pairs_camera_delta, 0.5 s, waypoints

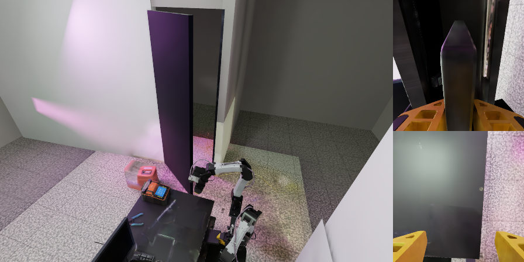R 9 434 1497, -34 71 62, 26 -56 79, 57. L 161 771 1420, -92 10 39, 28 85 44, 19. Camera 1519, 0 -81 -58

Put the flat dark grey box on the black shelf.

R: position x=-1 y=-1 z=+0 rotation rx=+0.0 ry=+0.5 rz=+0.1 grip=+1 | L: position x=-34 y=+4 z=+35 rotation rx=+4.3 ry=-2.7 rz=+7.0 grip=-19
